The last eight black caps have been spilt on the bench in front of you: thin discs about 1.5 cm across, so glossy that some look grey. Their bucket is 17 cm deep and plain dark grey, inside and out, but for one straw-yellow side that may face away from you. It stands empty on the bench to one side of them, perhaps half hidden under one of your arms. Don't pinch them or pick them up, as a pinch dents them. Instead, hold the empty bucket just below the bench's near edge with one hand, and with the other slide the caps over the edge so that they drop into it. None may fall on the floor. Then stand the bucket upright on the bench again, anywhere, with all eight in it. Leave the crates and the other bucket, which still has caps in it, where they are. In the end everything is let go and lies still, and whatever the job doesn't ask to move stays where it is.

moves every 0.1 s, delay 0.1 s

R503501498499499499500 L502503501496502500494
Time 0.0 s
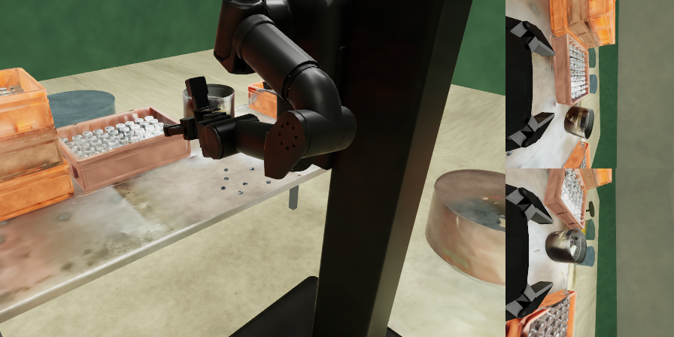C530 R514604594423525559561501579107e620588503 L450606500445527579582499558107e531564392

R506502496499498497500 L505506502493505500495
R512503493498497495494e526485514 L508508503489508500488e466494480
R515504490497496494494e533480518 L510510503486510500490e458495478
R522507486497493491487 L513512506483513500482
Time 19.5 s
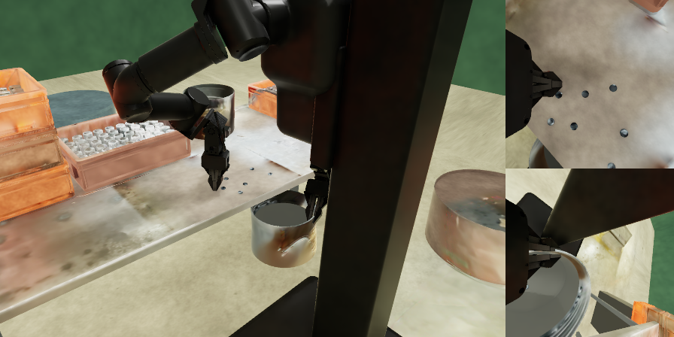C530 R547683486473571435407500538007e624589514 L472666508496600501599504486000e432571455

L535501493
L538501492
L538501493
L538501493
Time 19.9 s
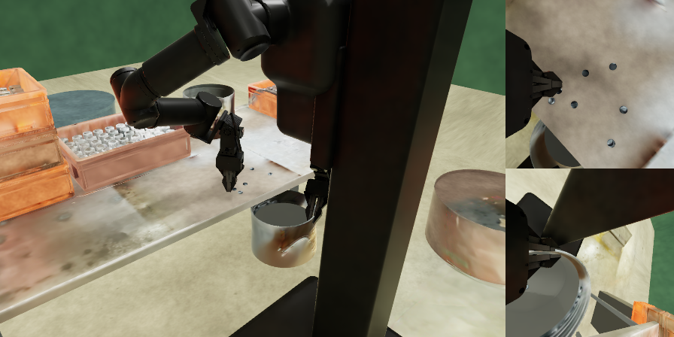C530 R547683486473571435407500538007e624589514 L484666506495600501599505486000e435576457

L539500492e516519501
L539500492e516518501
L539500493
L538500493
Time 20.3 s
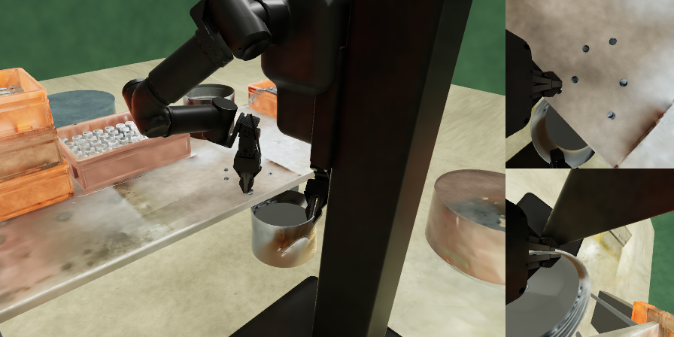C530 R547683486473571435407500538007e624589514 L498666504495600501599505486000e441582459

L538500491
L532500493
L525499494
L513492496e498497508
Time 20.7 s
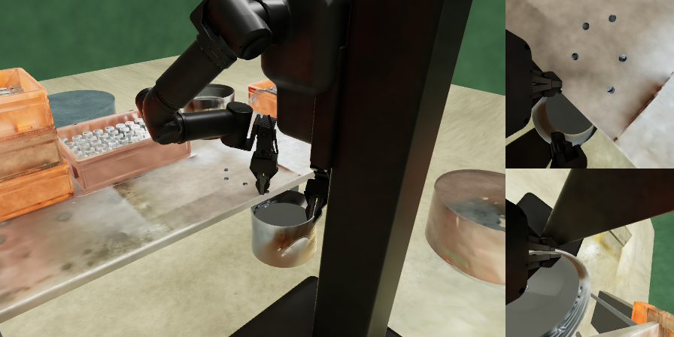C530 R547683486473571435407500538007e624589514 L510666503496600501599504486000e446587461

L505485497e491490509
L489488508501504500500
L482495514501507500500
L465497525500513501500
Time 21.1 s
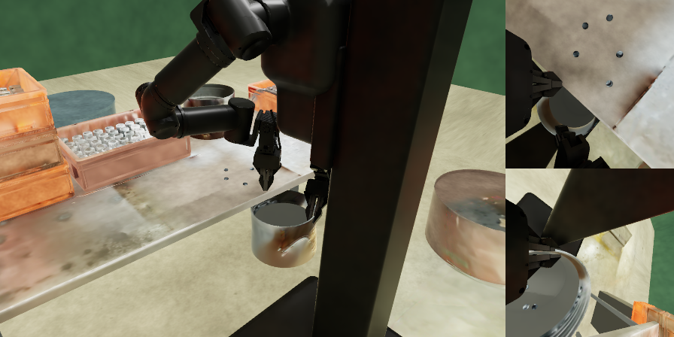C530 R547683486473571435407500538007e624589514 L512662502498600501599503484000e445585464

L455496535500517501500e482468529
L446494545502518502500
L444494545502520502500
L445493543502519502500
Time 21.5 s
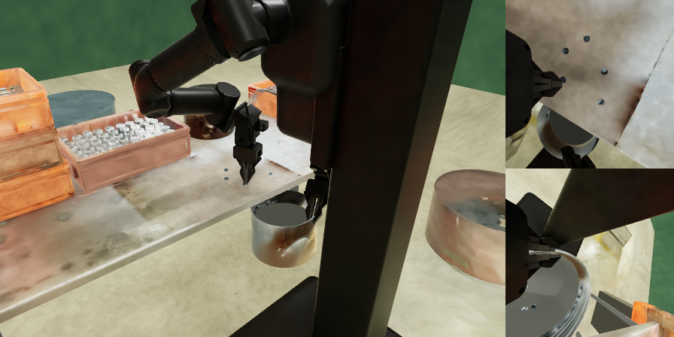C530 R547683486473571435407500538007e624589514 L494661514499600500591501458000e438574475

L447492543502518502500
L461493532501514501500
L473494523501510501500
L487498509500505501500
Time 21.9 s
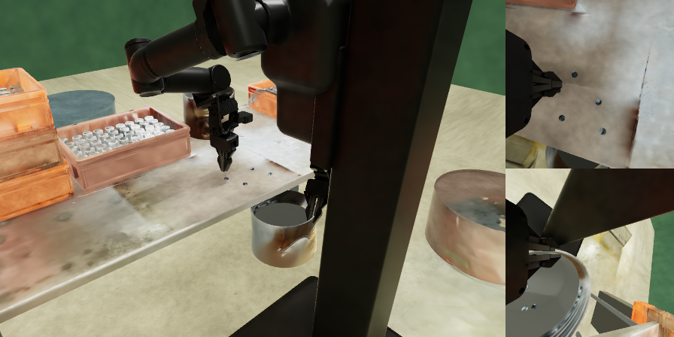C530 R547683486473571435407500538007e624589514 L477659529498600502579503439000e435563481

L495498503e498490506
Le499494504
hold
hold
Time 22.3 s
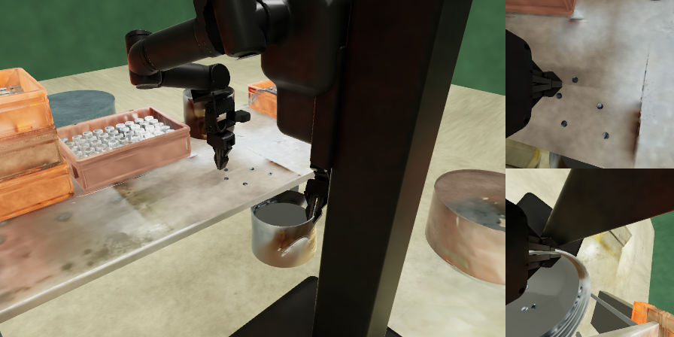C530 R547683486473571435407500538007e624589514 L475659530498600502577503436000e434560483

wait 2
L501508500
L501515499
L502517497
L503516496
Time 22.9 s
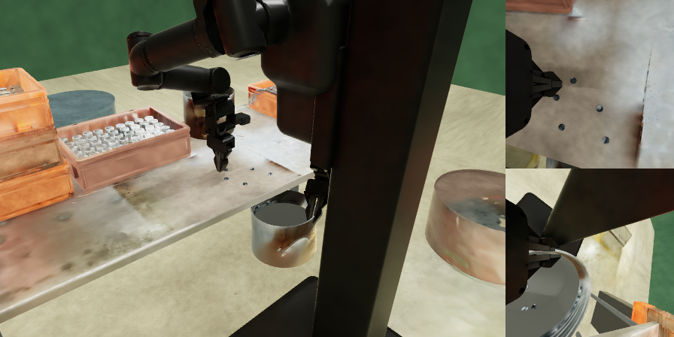C530 R547683486473571435407500538007e624589514 L474661531497600503577504436000e434561484

L504510496
L506505494
L510502492
L515501488e501503499
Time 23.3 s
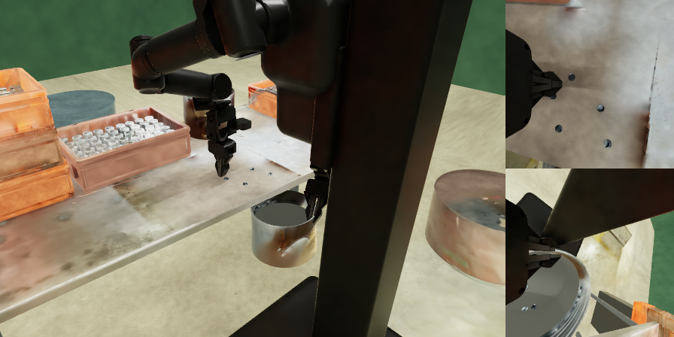C530 R547683486473571435407500538007e624589514 L476666529497600503577504436000e436563484

L523500481e502507496
L527500477
L532501473
L531501473
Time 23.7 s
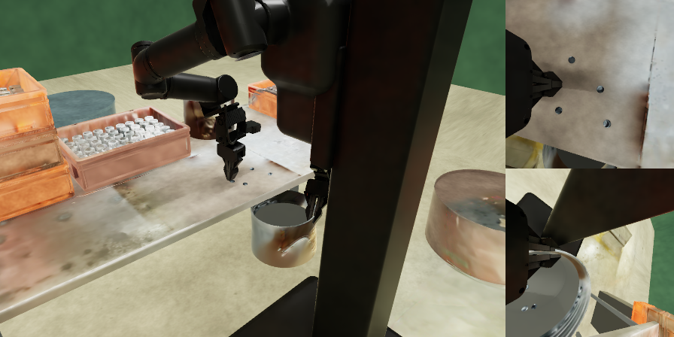C530 R547683486473571435407500538007e624589514 L484666522496600503577505436000e437567482

L531501473
L531500473
L532500473
L533501473
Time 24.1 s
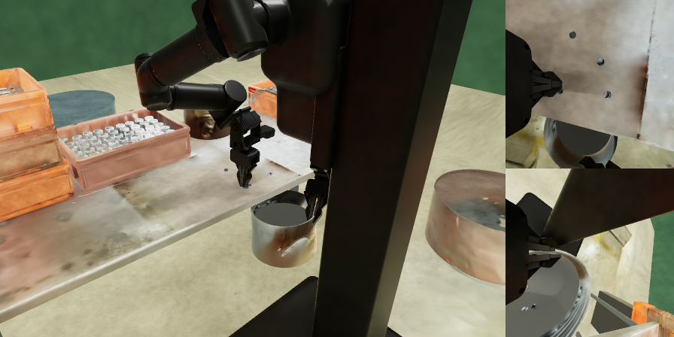C530 R547683486473571435407500538007e624589514 L496666512496600503577505437000e440573479

L533501472
L533501472
L526500477
L520499482
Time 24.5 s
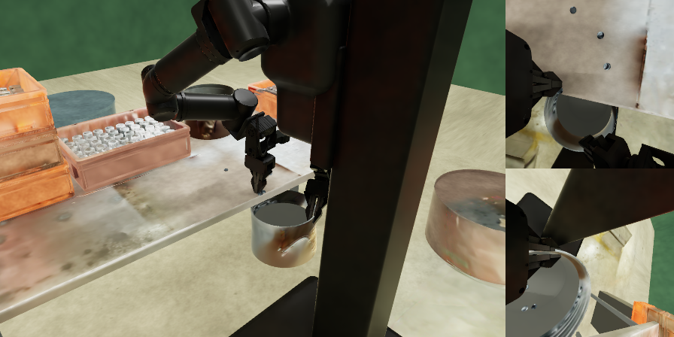C530 R547683486473571435407500538007e624589514 L507666503496600503577505437000e443579477

L510492492
L504486497
L493489509
L485494518
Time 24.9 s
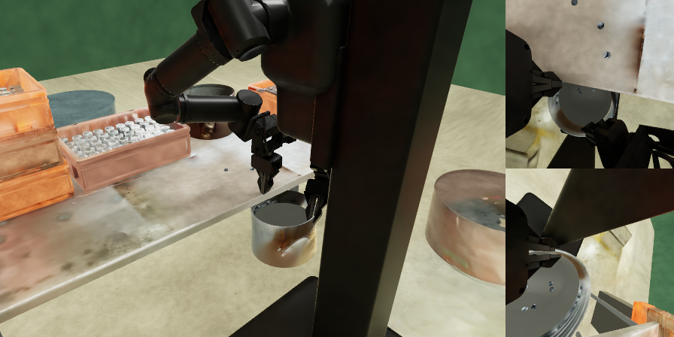C530 R547683486473571435407500538007e624589514 L511663500498600502577503436000e444580477

L472497532501501500500
L463497542
L456495550
L456494551501500502500
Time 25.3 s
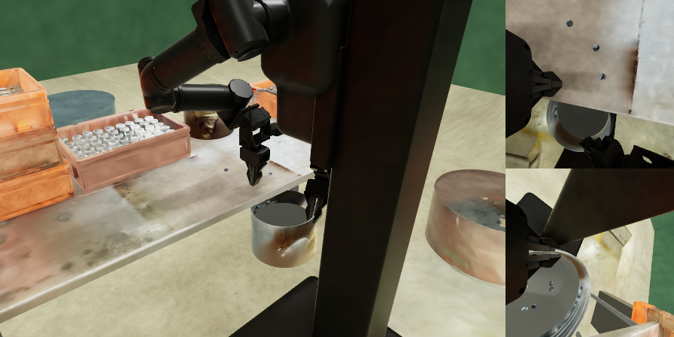C530 R547683486473571435407500538007e624589514 L503662509499600502576502435000e441575480

L456494552501501502500
L457494552
L457493549501501501500
L458493548e498469521
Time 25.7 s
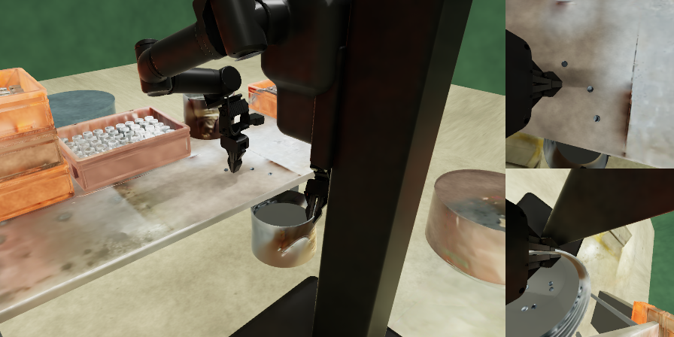C530 R547683486473571435407500538007e624589514 L486661528499600502575502434000e439566486

L467495536
L475496526
L489499511
L496499504
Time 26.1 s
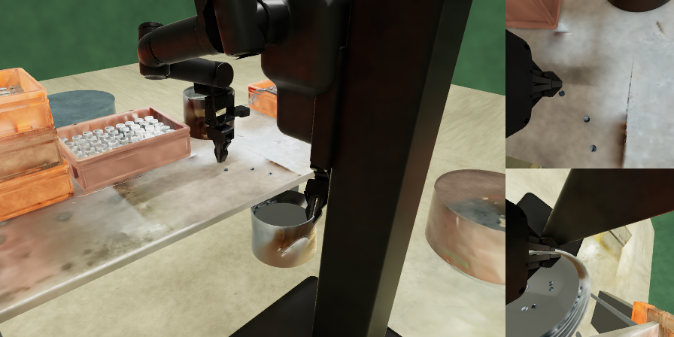C530 R547683486473571435407500538007e624589514 L473659543498600502575503434000e438557493

hold
hold
L500507500
L500515500
L502517498
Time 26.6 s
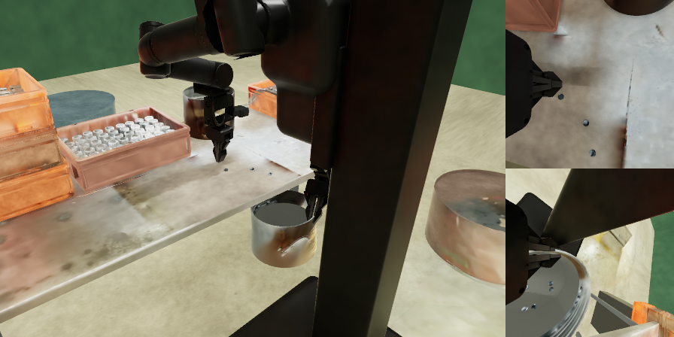C530 R547683486473571435407500538007e624589514 L472660544497600503575504434000e439557493

L503516496
L504510496
L505506494
L509502491
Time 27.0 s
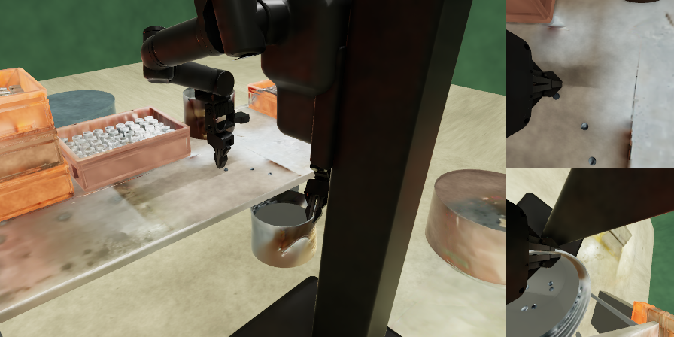C530 R547683486473571435407500538007e624589514 L473665543497600503575504434000e440560493

L514501487
L521500481
L526500476e501519487
L529501474e502520486
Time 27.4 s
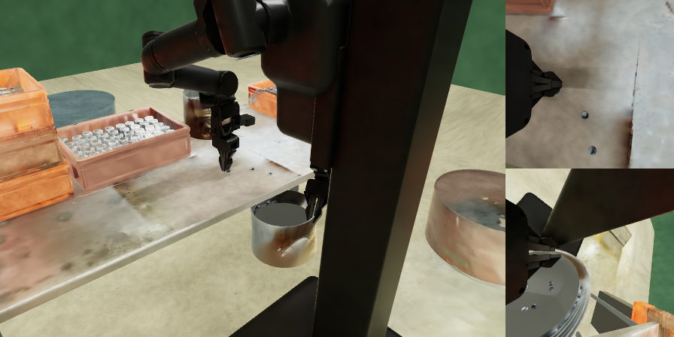C530 R547683486473571435407500538007e624589514 L478666538496600503574505433000e441563491

L530501474
L529501474
L529501474
L529501473
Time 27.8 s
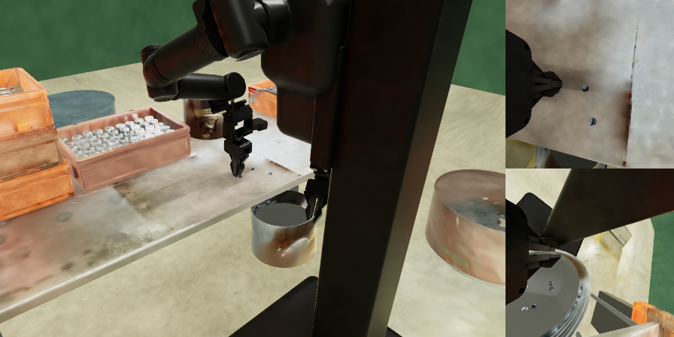C530 R547683486473571435407500538007e624589514 L489666529496600503575505434000e442570487

L528500474e504509495
L528501474e504507497
L526501475
L528501473
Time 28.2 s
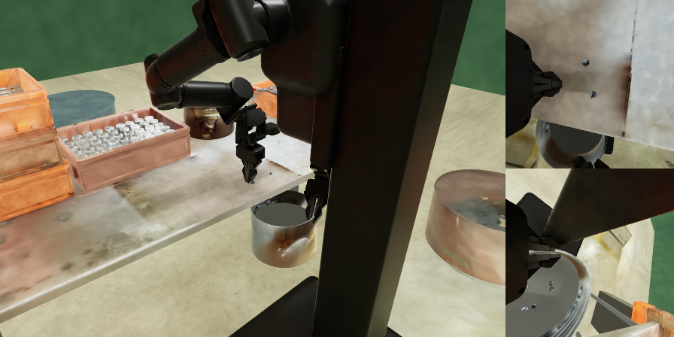C530 R547683486473571435407500538007e624589514 L500666519497600503575505434000e444575485

L529501472
L530501473
L530500473
L524500478
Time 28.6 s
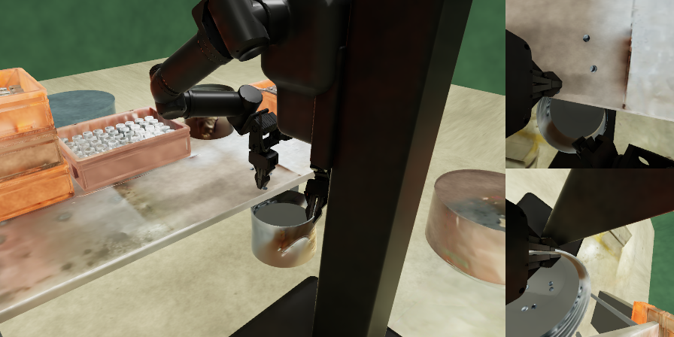C530 R547683486473571435407500538007e624589514 L510666510497600503575505434000e448580482

L518500482
L509492492
L504485497
L496488511501501500500
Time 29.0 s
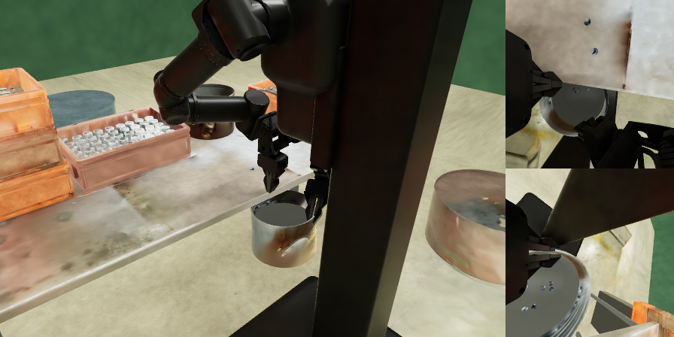C530 R547683486473571435407500538007e624589514 L516664504497600502575503433000e450582482

L491494521
L483496539
L477496553
L473494563
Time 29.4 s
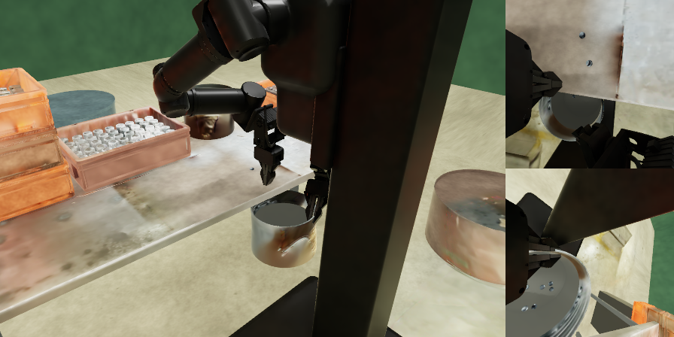C530 R547683486473571435407500538007e624589514 L514662510498600501574502432000e449579485

L473493563
L473493561501500500500
L474493560e506468532
L480493546e505471527
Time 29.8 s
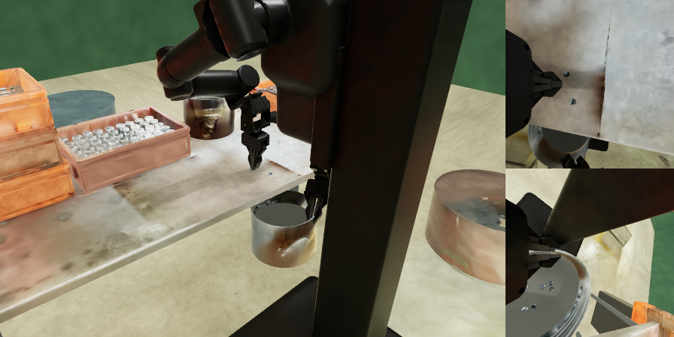C530 R547683486473571435407500538007e624589514 L502660536499600502574501433000e451570496

L483494534502501503500
L491498515
L497499506
hold
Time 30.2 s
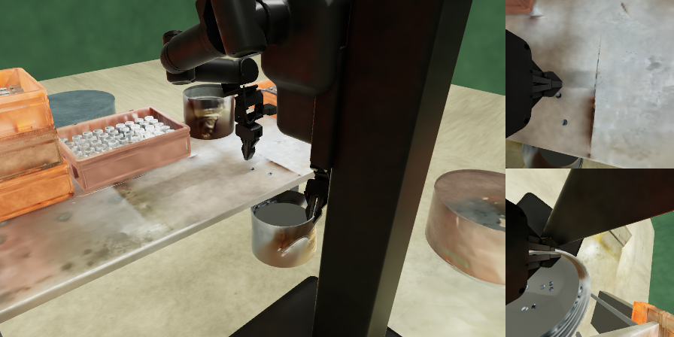C530 R547683486473571435407500538007e624589514 L497659547497600503573504432000e452563503

hold
hold
L499508500
L499515500
L501517497
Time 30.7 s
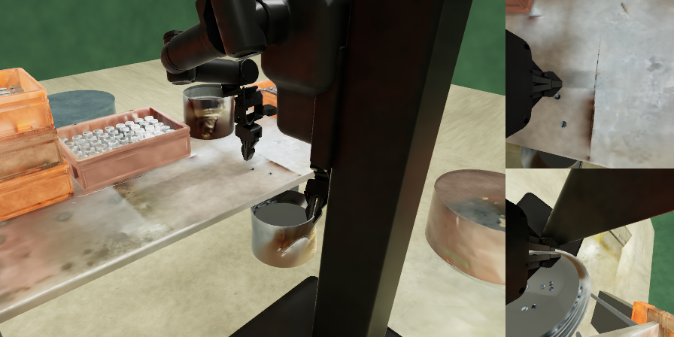C530 R547683486473571435407500538007e624589514 L497660548497600504573504432000e453563503

L503515496
L504510495
L505505495
L509502491
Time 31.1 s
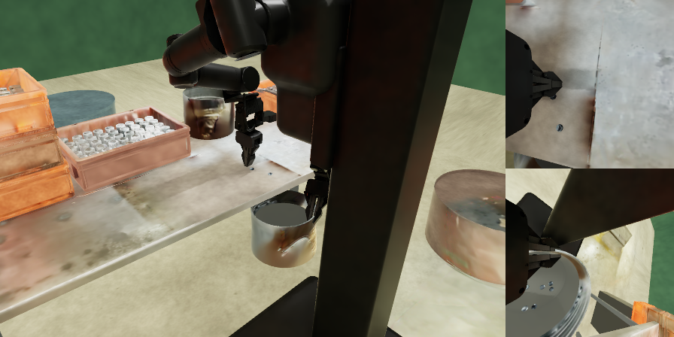C530 R547683486473571435407500538007e624589514 L497665547497600503573504432000e454566503

L514501487
L522501479
L527500475
L530501472
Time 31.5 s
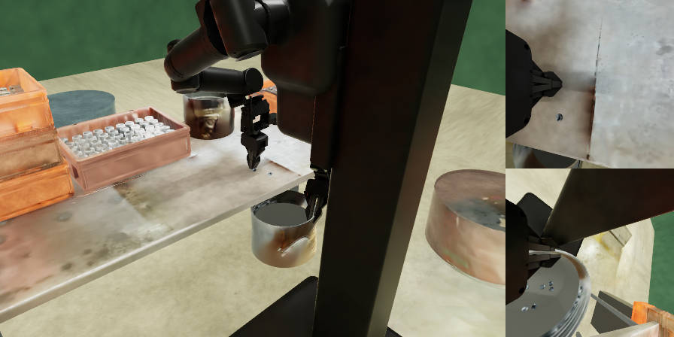C530 R547683486473571435407500538007e624589514 L503666542496600504573505432000e455569501

L530501472
L529501472
L530500472
L530500473
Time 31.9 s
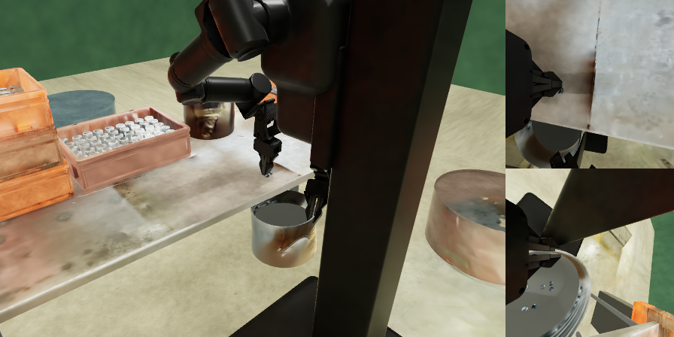C530 R547683486473571435407500538007e624589514 L514665531496600504573505432000e458576498

L530501472
L530501471
L530501471
L525501476
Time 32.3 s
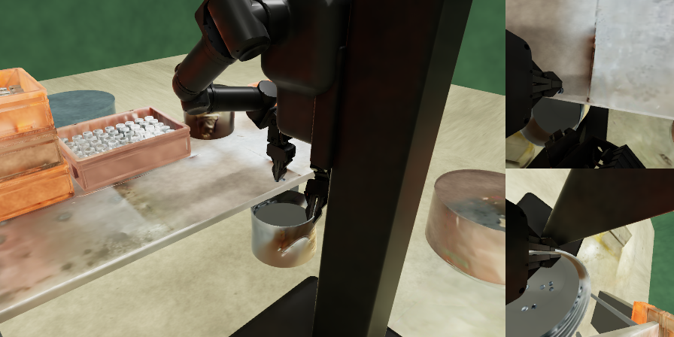C530 R547683486473571435407500538007e624589514 L525665522496600504574505433000e462581495

L519500481
L509493490
L503486496e498500499
L490485500500499499500e488496496
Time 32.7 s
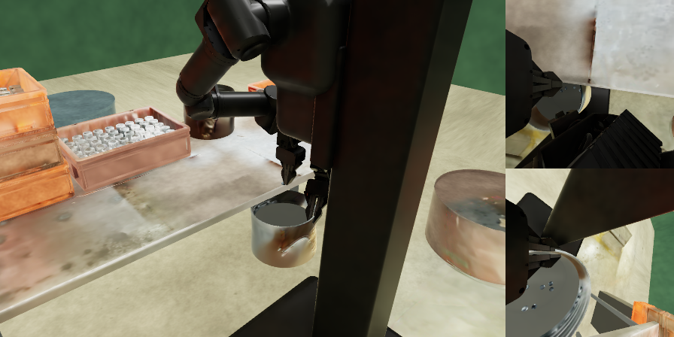C530 R547683486473571435407500538007e624589514 L531664516497600503573504432000e463584493

L480488498500497499500
L460485495500495500500
L447479493500494500500
L438477494500493501500
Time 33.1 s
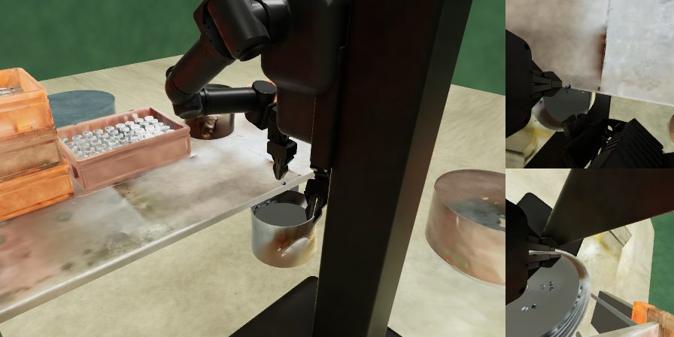C530 R547683486473571435407500538007e624589514 L524659514498600502575503434000e456582490

L437476493501492501500e450467471
L437476493501492500500e453464468
L435475493501493501500
L436475494501493501500
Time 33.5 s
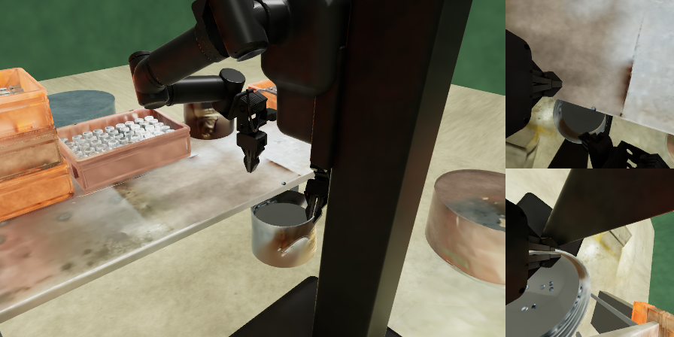C530 R547683486473571435407500538007e624589514 L497649510498600502582502443000e436569476

L438476494501493501500
L452481496501494501500
L466486497501495501500
L484493499e492484492
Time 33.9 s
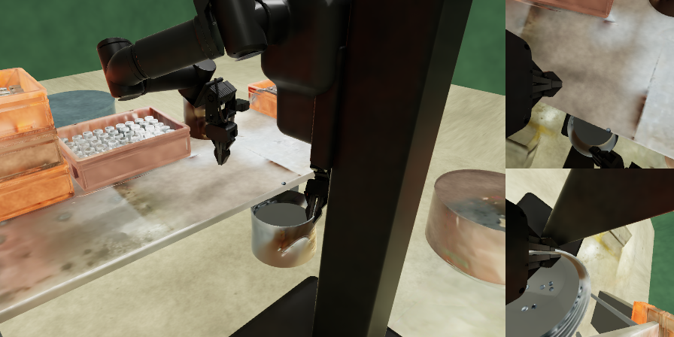C530 R547683486473571435407500538007e624589514 L478642507498600502586503450000e427560463

L493497500e496489500
L498498500
hold
hold
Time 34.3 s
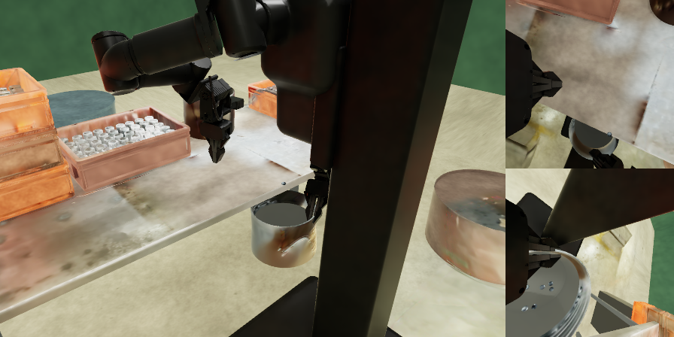C530 R547683486473571435407500538007e624589514 L474640507497600502587504451000e425556461

hold
L508503502
L516506504
L535514508
L549521511
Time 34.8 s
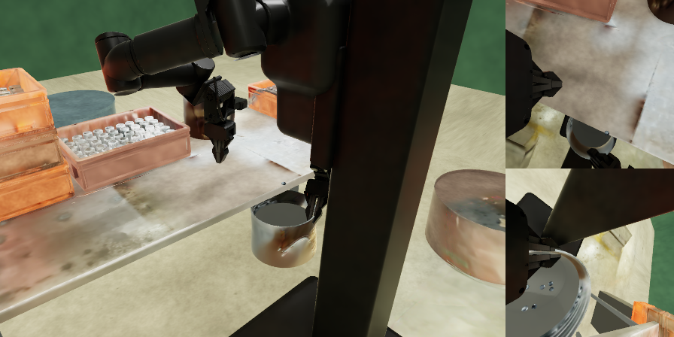C530 R547683486473571435407500538007e624589514 L478641509497600503588504452000e427558465

L560525513499502499500
L563526514
L565525514
L565525513499502499500
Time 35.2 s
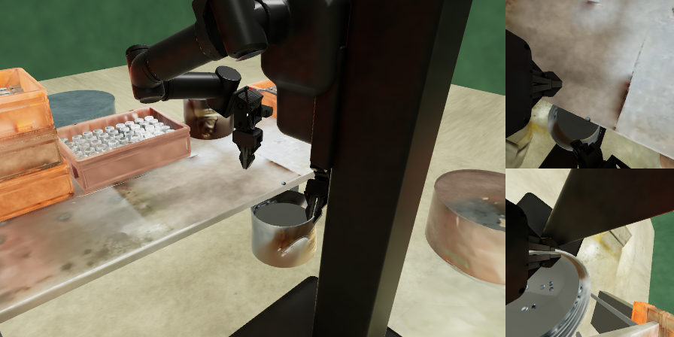C530 R547683486473571435407500538007e624589514 L500650516496600503587505452000e437568480

L555522511
L544520509
L525519505
L513519501
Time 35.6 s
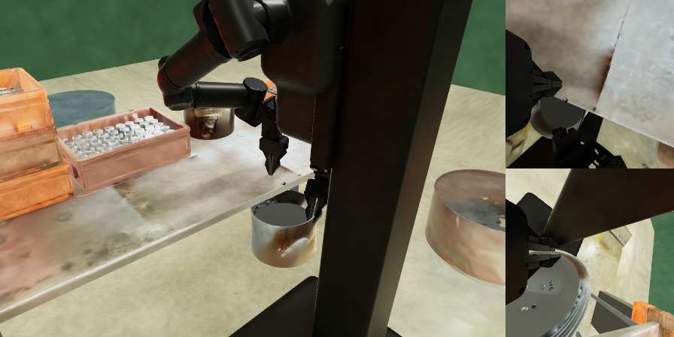C530 R547683486473571435407500538007e624589514 L519659520497600503587504450000e451577491

L505517499
L504513498
L505508497
L507505496e507510495
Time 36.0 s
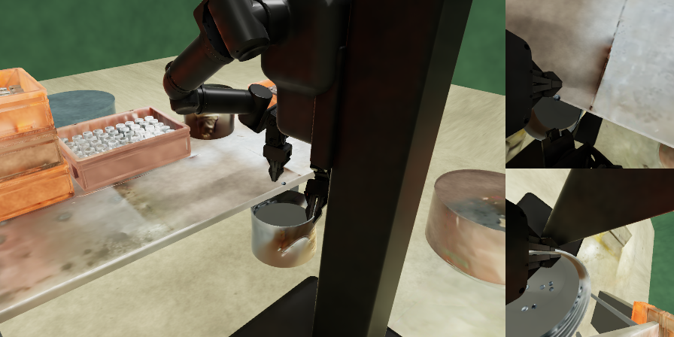C530 R547683486473571435407500538007e624589514 L521665520497600502587504450000e455580491

L512502493e510512493
L517501491
L515500492
L511499495
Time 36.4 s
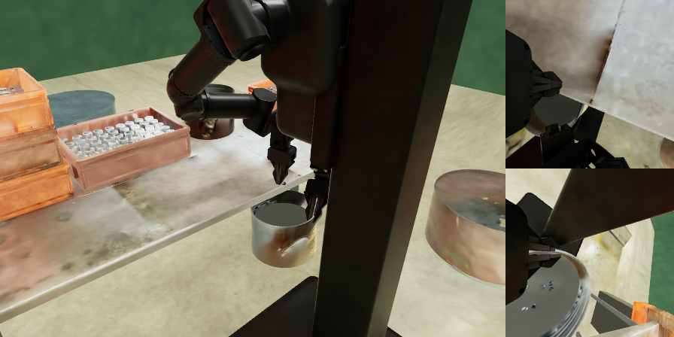C530 R547683486473571435407500538007e624589514 L525666518497600503587504450000e458583490

L512499493
L515499491
L511492493
L504485498
